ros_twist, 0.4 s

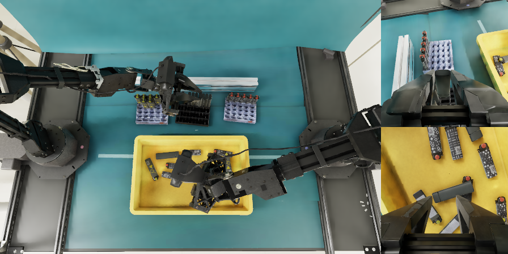R -108 -8 99, 13 32 -94, 93 -36 1, 31. L 138 -7 159, -8 -92 -38, -99 13 -10, 20. Camera -158 24 806, 29 -1 -96, 0 -100 1

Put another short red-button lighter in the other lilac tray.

right_twist: {linear: {x: 0.003, y: 0.011, z: -0.005}, angular: {x: -0.01, y: 0.01, z: 0.02}}
right_gripper: {position: 0.032}
left_twist: {linear: {x: 0.000, y: -0.001, z: -0.001}, angular: {x: 0.00, y: 0.00, z: 0.00}}
left_gripper: {position: 0.004}
